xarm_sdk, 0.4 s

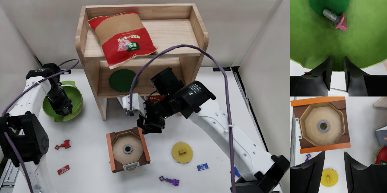R 269 6 250, -8 70 -71, 99 11 1, 36. L 416 359 81, 8 7 -99, 55 -83 -1, 20. Camera 0 11 831, 56 -2 -83, -1 -100 2
right.set_servo_cartesian([268.7, 5.7, 250.2, 179.5, -44.6, 96.8])
right.set_gripper_position(342)
left.set_servo_cartesian([416.2, 359.4, 81.3, -179.5, -6.0, 33.6])
left.set_gripper_position(195)

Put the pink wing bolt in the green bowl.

right.set_servo_cartesian([255.5, -127.3, 284.8, 185.9, -39.9, 63.0])
right.set_gripper_position(348)
left.set_servo_cartesian([414.4, 354.8, 90.9, -180.0, -4.0, 33.5])
left.set_gripper_position(202)
